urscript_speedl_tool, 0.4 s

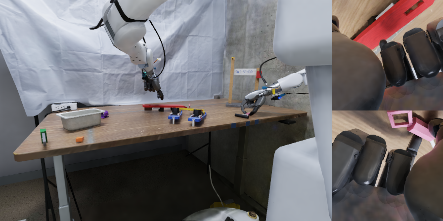R 460 217 972, -17 98 -12, 58 0 -81, 14, tips -65 -153 217, -65 -175 218, -31 -144 124, -10 -148 122, 4 -150 111. L -45 131 1017, 14 99 5, -30 0 95, 66, tips -61 124 229, -59 203 230, -23 143 133, -3 147 129, 11 154 117. Camera 228, 0 20 98, 100 0 0

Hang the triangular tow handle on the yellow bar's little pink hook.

speedl(in_tool([-0.088, -0.037, -0.110, -0.05, 0.09, -0.14]), a=5) # right
rq_move(255) # right
set_thumb([0.000, 0.000, 0.000]) # right
set_index([0.000, 0.000, 0.000]) # right
set_middle([0.000, 0.000, 0.000]) # right
set_ring([0.000, 0.000, 0.000]) # right
set_little([0.000, 0.000, 0.000]) # right
speedl(in_tool([0.000, 0.000, 0.000, 0.00, 0.00, 0.00]), a=5) # left
rq_move(71) # left
set_thumb([0.000, 0.000, 0.000]) # left
set_index([0.000, 0.000, 0.000]) # left
set_middle([0.000, 0.000, 0.000]) # left
set_ring([0.000, 0.000, 0.000]) # left
set_little([0.000, 0.000, 0.000]) # left
